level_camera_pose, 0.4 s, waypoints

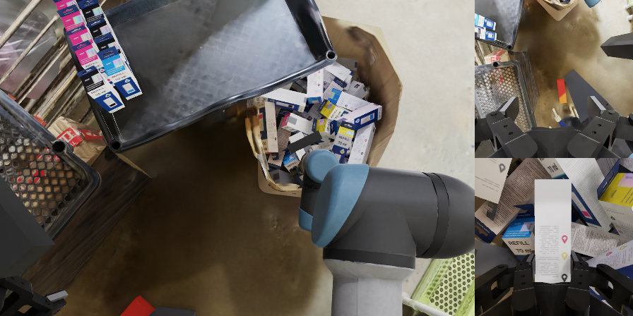R 218 1138 204, 8 98 20, 90 -16 42, 39. L -194 360 -26, 0 100 0, 67 0 -74, 85. Camera 964, 0 98 19, 100 0 0
R554785301508598520590484542039 L452590243500600500567500426085

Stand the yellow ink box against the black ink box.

R544749306508592538564465568020
